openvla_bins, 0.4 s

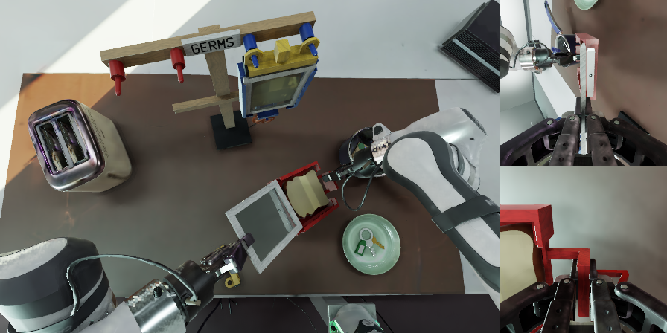R 246 35 662, -51 35 78, 75 -26 61, 12. L -7 152 432, 67 -33 67, -57 35 74, 6. Camera 763, 2 -15 -99

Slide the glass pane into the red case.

128 127 127 128 128 129 1 132 121 134 122 131 135 0
